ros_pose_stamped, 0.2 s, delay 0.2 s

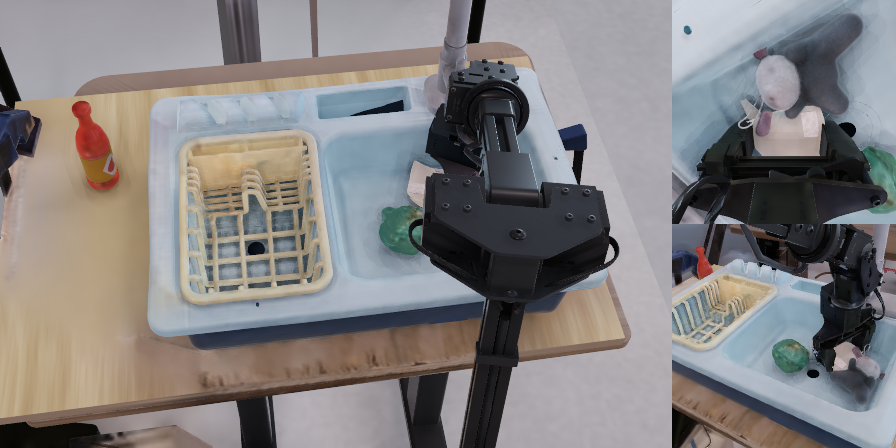R 344 -90 20, 11 0 -99, -85 51 -9, 55. Camera -196 120 722, 59 -9 -80, -16 -99 0
pose: {position: {x: 0.3440, y: -0.0899, z: 0.0204}, orientation: {x: -0.493, y: 0.868, z: -0.027, w: 0.049}}
gripper: {position: 0.0554}

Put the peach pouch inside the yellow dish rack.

pose: {position: {x: 0.3416, y: -0.0891, z: 0.0180}, orientation: {x: -0.495, y: 0.867, z: -0.024, w: 0.046}}
gripper: {position: 0.0560}
